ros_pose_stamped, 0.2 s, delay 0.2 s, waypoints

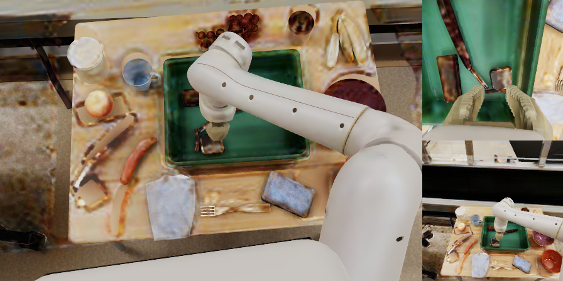R 545 -83 100, 0 -1 -100, -100 4 0, 43. Camera 134 -12 1250, 31 -4 -95, -13 -99 0
pose: {position: {x: 0.5454, y: -0.0827, z: 0.1003}, orientation: {x: 0.691, y: -0.723, z: 0.002, w: 0.003}}
gripper: {position: 0.0430}

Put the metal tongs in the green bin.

pose: {position: {x: 0.5200, y: -0.0843, z: 0.1003}, orientation: {x: 0.702, y: -0.713, z: 0.001, w: 0.002}}
gripper: {position: 0.0428}
